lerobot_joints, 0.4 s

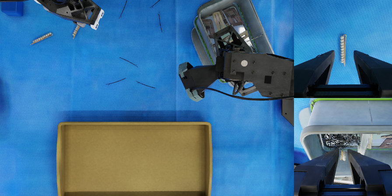R joints -11 4 36 -15 70 -28, 97 -239 71, 18 -37 -91, 90 43 1, 7. L joints 35 14 24 -1 51 -29, 209 163 44, 0 -2 -100, -42 -91 2, 26. Camera 3 0 699, 0 -2 -100, 0 -100 2
{"right_j1.pos": -10.8, "right_j2.pos": 4.4, "right_j3.pos": 36.1, "right_j4.pos": -14.8, "right_j5.pos": 69.5, "right_j6.pos": -28.2, "right_grip.pos": 13, "left_j1.pos": 34.8, "left_j2.pos": 14.3, "left_j3.pos": 24.1, "left_j4.pos": -1.1, "left_j5.pos": 51.0, "left_j6.pos": -29.3, "left_grip.pos": 46}

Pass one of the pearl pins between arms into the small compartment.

{"right_j1.pos": -11.0, "right_j2.pos": 5.8, "right_j3.pos": 36.5, "right_j4.pos": -14.9, "right_j5.pos": 68.8, "right_j6.pos": -27.4, "right_grip.pos": 0, "left_j1.pos": 35.3, "left_j2.pos": 15.3, "left_j3.pos": 24.1, "left_j4.pos": -1.0, "left_j5.pos": 50.9, "left_j6.pos": -28.8, "left_grip.pos": 46}
